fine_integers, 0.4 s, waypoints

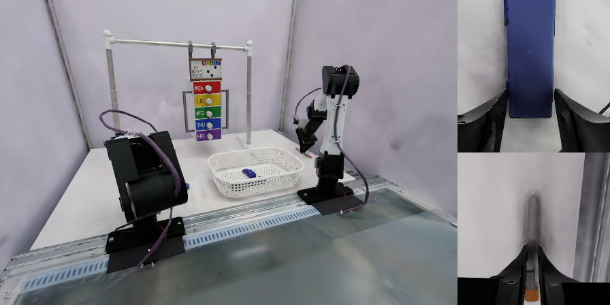R 345 -463 18, 52 -1 -85, -3 -100 0, 9. L 138 259 37, 45 -49 -74, -74 -68 0, 50. Camera -499 243 456, 86 -30 -40, -33 -94 0
34457,-46300,1761,30184,-465,8559,906,13849,25892,3747,24622,-10835,9454,4972

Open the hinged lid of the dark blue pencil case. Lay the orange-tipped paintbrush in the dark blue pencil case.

34342,-46247,4348,30190,-458,8558,678,13981,25968,3937,24314,-10225,8731,4758
